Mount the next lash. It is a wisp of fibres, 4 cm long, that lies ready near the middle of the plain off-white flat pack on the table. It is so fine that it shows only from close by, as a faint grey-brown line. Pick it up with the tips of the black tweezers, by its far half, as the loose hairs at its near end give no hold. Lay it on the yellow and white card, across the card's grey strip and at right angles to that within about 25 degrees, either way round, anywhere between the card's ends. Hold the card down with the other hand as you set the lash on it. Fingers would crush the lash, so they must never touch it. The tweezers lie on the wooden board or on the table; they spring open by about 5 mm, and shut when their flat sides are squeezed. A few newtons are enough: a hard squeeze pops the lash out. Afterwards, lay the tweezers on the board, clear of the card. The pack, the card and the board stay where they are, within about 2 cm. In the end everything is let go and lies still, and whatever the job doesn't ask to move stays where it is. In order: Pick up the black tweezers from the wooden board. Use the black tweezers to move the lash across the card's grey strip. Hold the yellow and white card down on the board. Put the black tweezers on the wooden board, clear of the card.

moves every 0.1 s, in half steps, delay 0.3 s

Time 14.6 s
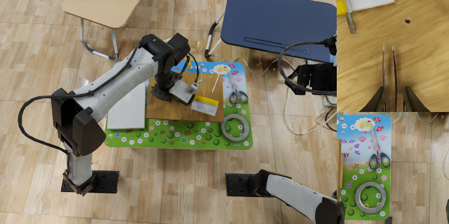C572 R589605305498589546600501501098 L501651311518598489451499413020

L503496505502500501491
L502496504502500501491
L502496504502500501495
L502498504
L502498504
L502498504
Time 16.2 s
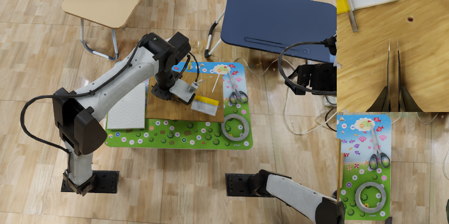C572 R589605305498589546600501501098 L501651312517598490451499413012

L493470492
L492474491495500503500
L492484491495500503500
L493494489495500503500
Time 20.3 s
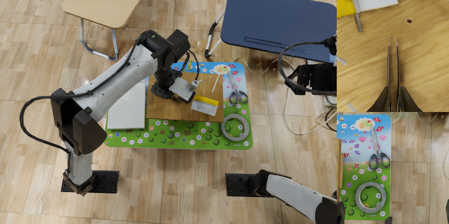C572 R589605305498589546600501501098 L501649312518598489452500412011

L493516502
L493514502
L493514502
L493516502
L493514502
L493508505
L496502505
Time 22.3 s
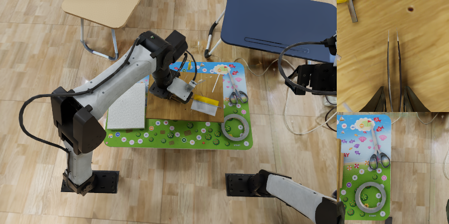C572 R589605305498589546600501501098 L499651313517598489451499413020

L493498499
L493496499502498501490
L493498499502498501490
L493498497499498502495
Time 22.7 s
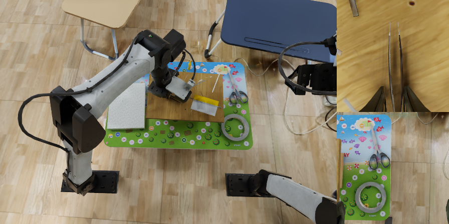C572 R589605305498589546600501501098 L499651314517598489451499413020

L491496492
L491496492
L491496492
L491496492
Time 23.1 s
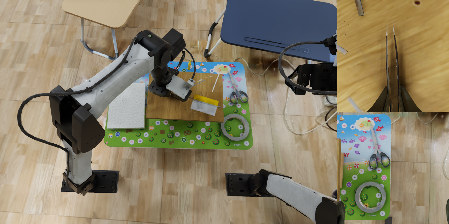C572 R589605305498589546600501501098 L499651315519598491451501413010

L493496492
L495496493
L497496495
L498498496
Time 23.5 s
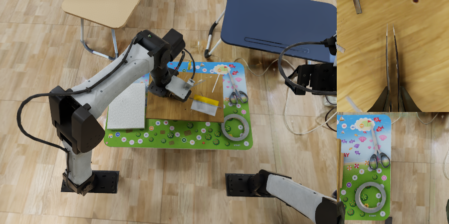C572 R589605305498589546600501501098 L498651315518598490451500413010

L503498497
L504498498
L504498498
L504498498
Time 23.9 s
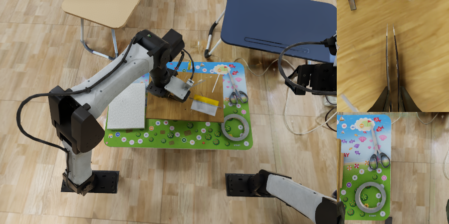C572 R589605305498589546600501501098 L497651314517598489451499413010

L504498501
L506498502
L506498502
L506498502
L504498501
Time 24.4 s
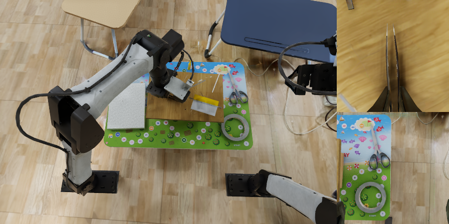C572 R589605305498589546600501501098 L497651314516598489451498413010

L504498501
L504498501
L504498501
L504498501
L504498501
L504498501
L504498501
L503498503
L503498503
L503498503
L504498501
L503498503
L503498503
L503486503
L504474501
L503464503
L500462500
L497466497
L495472493
L495486493496502505500
L494504495494500508500
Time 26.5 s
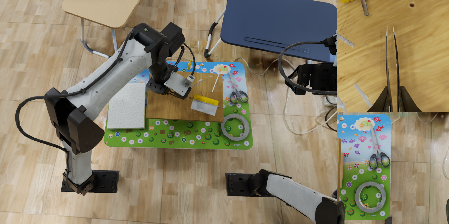C572 R589605305498589546600501501098 L498645315519598492452502413010

L494516495494500508500
L496518499495500506500
L497516500496500505500
L499518502496500505500
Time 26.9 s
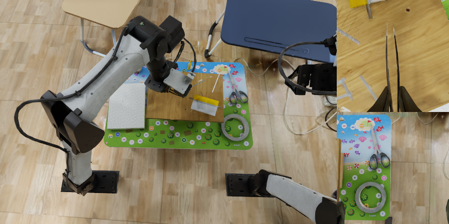C572 R589605305498589546600501501098 L498640314519598492452502413010

L499516502
L499512502
L499504502
L499496502
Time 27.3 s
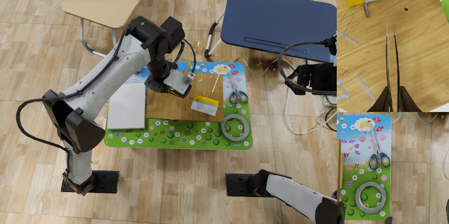C572 R589605305498589546600501501098 L498641314518598490452500413010

L499496502
L499496502
L499496502
L499496502
L499496502
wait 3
R481512498497500510490 L484498497500486503500
R464526497495502519490 L468498495499470504500
R448538494492502529485 L453498491499456504500
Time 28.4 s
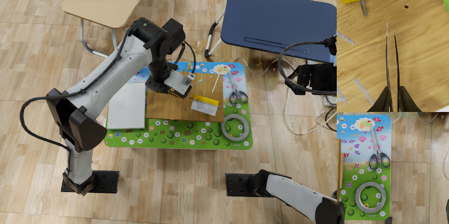C572 R589605305498589546600501501098 L497642314517598490452499413010

R435540494492502535490 L447488496502450504500
R431530496497502536484 L448482504506446502500
R430526498498502537489 L452484505507444503500
R429526499498502537484 L450494501505444504500
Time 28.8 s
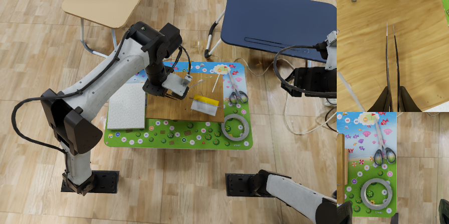C572 R586610304493591541600508500082 L493644312514598488463494407010

R429528499497502539490 L450496501503444505500
R429528499497504539485 L450496501505444504500
R429528499497504539490 L449494503506442505500
R429524499499504540484 L449494500505442504500
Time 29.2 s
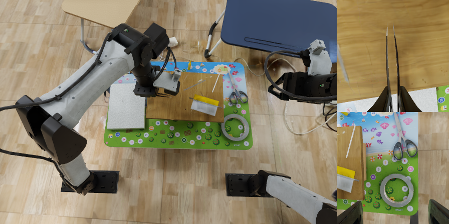C572 R577617302479591537597523498061 L485642311513599493488494401010

R429524499497502542489 L449494500505444504500
R428524501497502542485 L448496502503444505500
R428522501497502542490 L447498499505444507500
R428522501497502542484 L447498499505444507500
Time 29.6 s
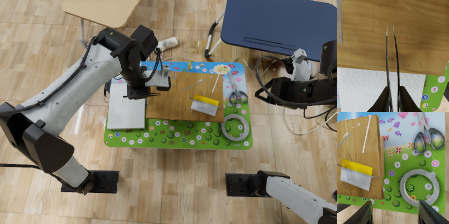C572 R568623301466588533592538494042 L477642310511599496515494401010

R428520501499504540489 L446498497505444507500
R429518502499502540485 L447500499505444507500
R432518502497502542490 L449504500504442508500
R438516504499502540486 L450510498502444507500
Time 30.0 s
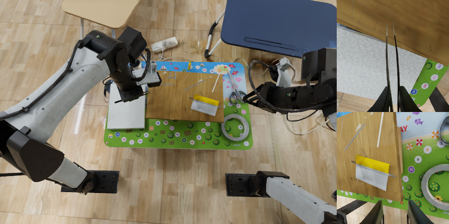C572 R559630300452582530584553490022 L469642309508600498541495409010

R441516504499502540491 L453512498502444507500
R446512503502500530500 L447524496502444507500
R451510504504500521500 L443534498503444505500
R458508505506500515500 L444548499502446504500
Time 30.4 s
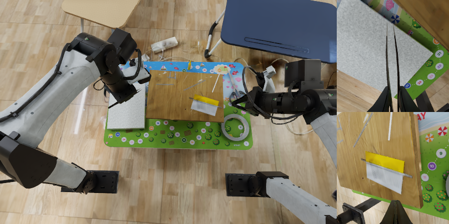C572 R551637300440575528575565486000 L462642308504600499564497423010

R463510504507500511500 L453552504503452503500
R472508503505500509500 L467548507505460504500
R481502505505500507500 L481530511507474501500
R486502504506500505500 L484524510507478501500
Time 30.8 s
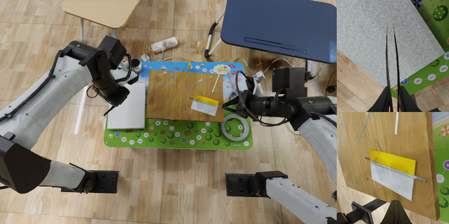C572 R544641300435570527569570484000 L453648306501600496582497443010

R488504503505498504500 L483522509507480501500
R486508499 L482526503504480501500
R488506498 L482524503504482501500
R488508498 L485520503506486502500
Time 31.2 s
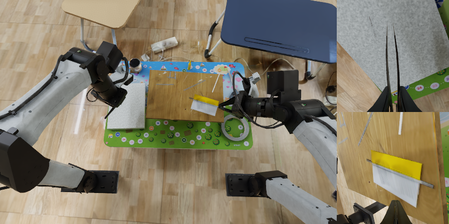C572 R542643300433569529568572485000 L450654307501600496589498454010

R491508498 L485520503504486501500
R491510498 L485518503503486503500
R490510500 L485518503503486503500
R493508499 L486516502503490503500
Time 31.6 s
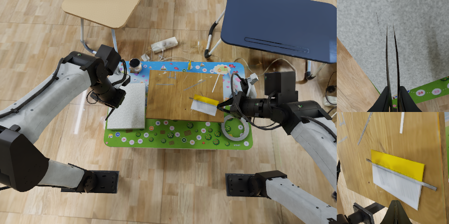C572 R541644300433568528567573486000 L448657307501600496592498461010

R493506499 L488514498503494503500
R496504499 L490510500
R496504499 L492508501
R497506497 L492506501
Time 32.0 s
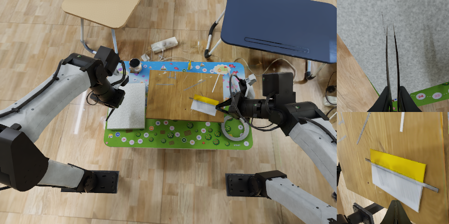C572 R540644300432568529567573486000 L447659307501600496594498466010

R497506497 L490506500
R497504497 L493504499
L494500501
hold
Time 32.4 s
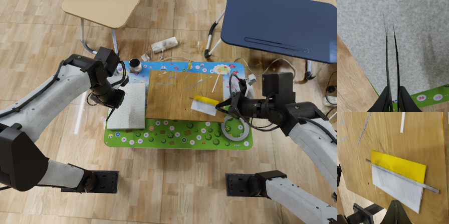C572 R540645300432568529567573486000 L447659307500600496594498466010

hold
hold
hold
hold
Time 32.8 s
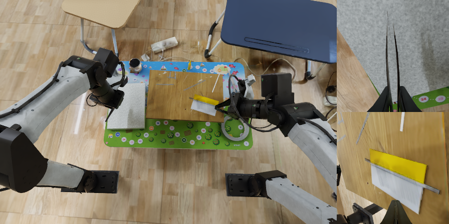C572 R540645300432568529567573486000 L446660307500600498594500467010

R498506499 L498512499
R497514500 L498524499
R496518499 L498532499
R496516502 L500530503
R496512505 L501526506
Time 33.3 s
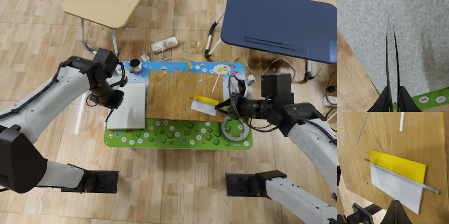C572 R540646300432568529567573486000 L446660307500600498594500467010

R498508506 L501520508
R498508506 L501522506
R497512503 L500524503
R497516503 L500528500
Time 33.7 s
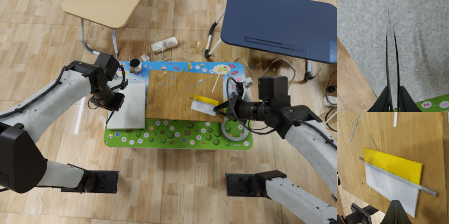C572 R539648299432568529567573487000 L445664306500600498595500467010

R497516503 L499528502
R499512504 L500524503
R499508504 L500520503
R500506503 L500518500
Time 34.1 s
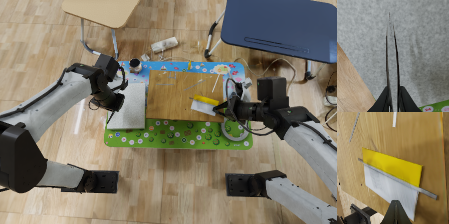C572 R539649299432567529567573487000 L445666307500600499595500468010

R500508503 L501516498
R499508502 L500516497494502501500
R500506500 L500514497494502501500
L500512497
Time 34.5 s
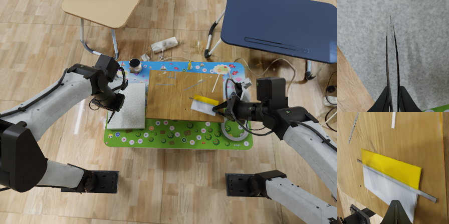C572 R538649300432567529567573487000 L445666307500600500595500468010

L501508498
hold
hold
hold
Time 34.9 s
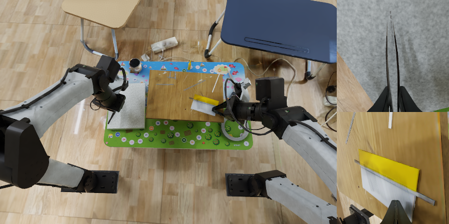C572 R538650300432568529567573487000 L445668307500600498595500468010

hold
R500504500 L501504498
R500508500 L501510498
R500510500 L500514500
R500508503 L500516500
R500504503 L500510503
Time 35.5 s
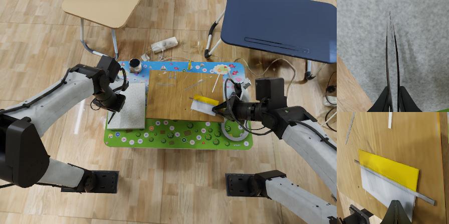C572 R538650300432568529567573487000 L445669307500600498595500467010

L500504503
L502500504
hold
hold
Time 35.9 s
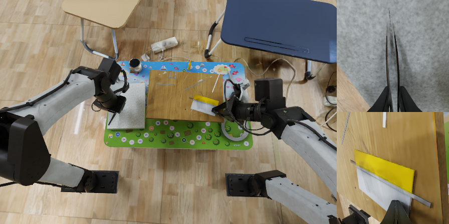C572 R538651300432568528567573486000 L445671307499600497595500467010

hold
L500498500500500500495
L500498500500500500495
L500498500500500500495
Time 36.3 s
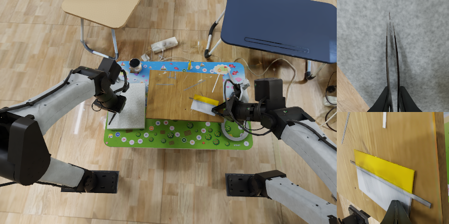C572 R538652300432568529567573486000 L445671307500600498594500467010

L500498500500500500495
L500498500500500500495
L500498500500500500495
L500498500500500500495
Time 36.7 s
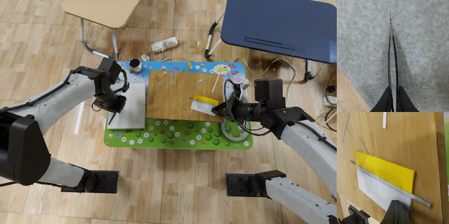C572 R538652300432568529567573487000 L445671307500600498594500467007

L500498500500500500509
hold
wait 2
R500502500 L500492500
R500506500 L500486500
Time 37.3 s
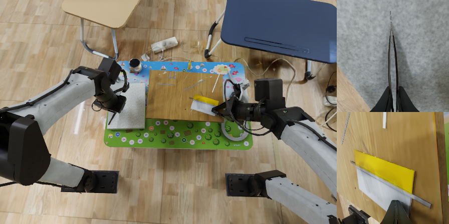C572 R538652300432568529567573487000 L445671307500600498594500467007

R498504499 L500478500
L500470500
L502468504
L502466507
L502466507
L502464504
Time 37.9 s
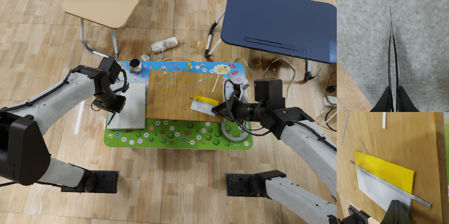C572 R538652300432567529567573487000 L445670306499600496594500467007

L502462504
L502464507
L502472507
L502478507
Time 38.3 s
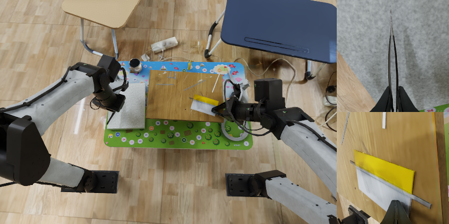C572 R538652300432567529567573487000 L445668306499600495594500467007

L502480504
L502480507
L502480507506500499500
L502484507
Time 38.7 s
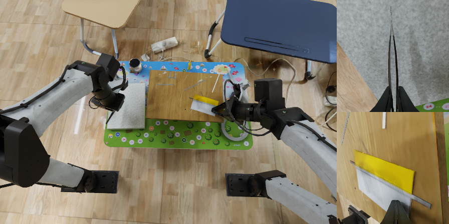C572 R538652300432567529567573487000 L445666306499600495594500467007

L502490507
hold
hold
hold
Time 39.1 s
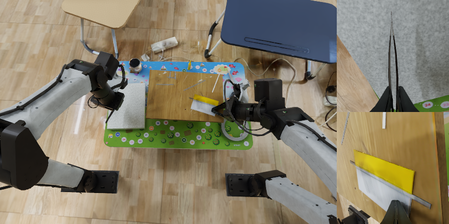C572 R538652300432567529567573487000 L445664307499600497594500467007

hold
L504486498
L508468499
L515452497
L522442495
L517458488
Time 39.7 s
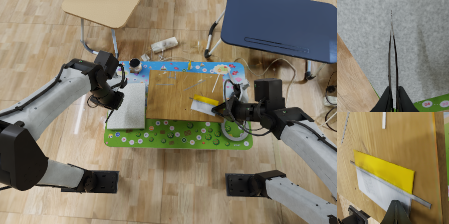C572 R538652300432567529567573487000 L445662307499600497594500467007

L507480485
L500498484494496501500
L499502489
L501502493
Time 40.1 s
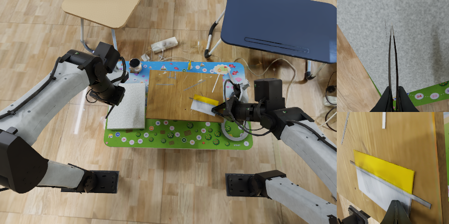C572 R538652300432567529567573487000 L448654309500600499594500466007

L499502494
L501502496
L500502497
hold
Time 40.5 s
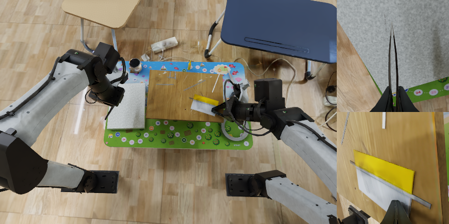C572 R538652300432567529567573487000 L448654307500600498595500467007

hold
hold
hold
hold
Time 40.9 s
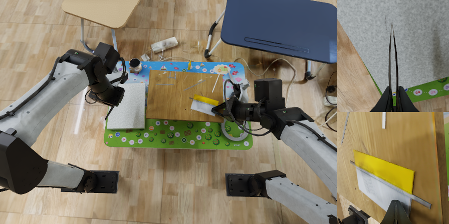C572 R538652300432567529567573487000 L448654307499600497595500468007

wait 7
L496526499510500498500
L493552499519498495500
L492546504519498495500
L497540523526496493500
L500536538530496491500
L497540533527496491500
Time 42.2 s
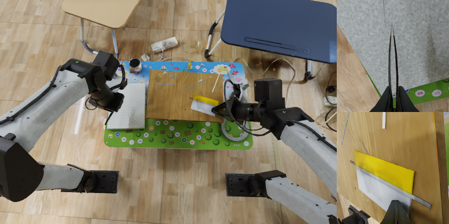C572 R538652300432567529567573487000 L446660303500600498595500468007

L496530530523496493500
L500522536522496495500
L501516534519496495500
L499516530517496495500
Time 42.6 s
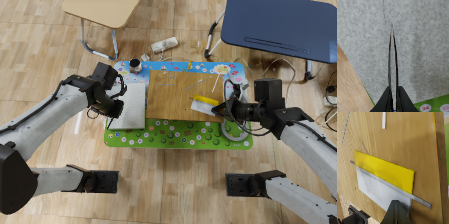C572 R538652300432567529567573487000 L445667302502600506595500469007

L497516526515496497500
L497512523514496496500
L497510523512498497500
L498510524510498498500
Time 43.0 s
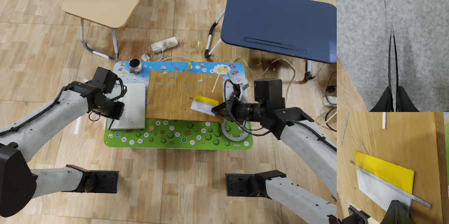C572 R538652300432567529567573487000 L445670303504599511595500469007

L498510522508498499500
L498508519507498498500
L497508516
L497506516
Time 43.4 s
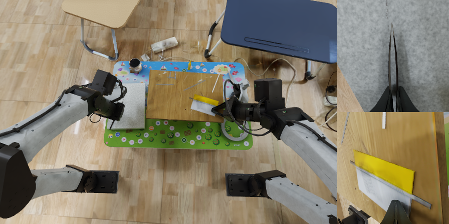C572 R538652300432567529567573487000 L445672304505599514595500470007

L497504516
L497504513
L497504513
L498504512
